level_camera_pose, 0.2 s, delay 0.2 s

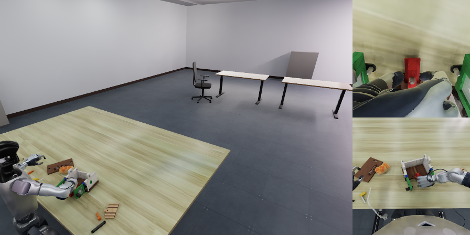R -780 1065 1053, 8 97 25, -96 1 27, 21, tips -5 78 133, -2 113 132, -12 81 87, -26 81 86, -39 85 77. L -1046 920 1232, 55 67 50, 28 -71 65, 25, tips 2 77 133, 2 117 134, 12 82 88, 27 82 88, 40 85 79. Camera 1109, 0 41 91, 100 0 0
R305766513508597525404501527021t500500500i500500500m500500500r500500500l500500500 L239730558555567550528429565025t500500500i500500500m500500500r500500500l500500500

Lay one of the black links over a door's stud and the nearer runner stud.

R305759511506596526405497532045t501496502i501505501 L229739564543579545539439569024
